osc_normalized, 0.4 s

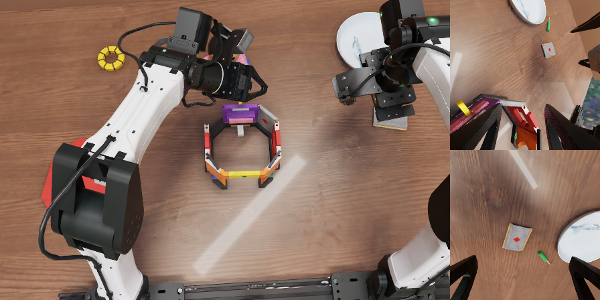R 375 -269 147, 15 -12 -98, 98 12 13, 92. L 396 -16 168, 9 -78 -62, -48 -59 66, 44. Camera 30 52 850, 33 0 -94, -6 -100 -2

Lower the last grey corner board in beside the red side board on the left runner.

[0.044, -0.281, -0.049, 0.169, 0.006, -0.153, -1.00, 0.000, 0.001, 0.001, 0.003, -0.003, 0.002, 0.03]
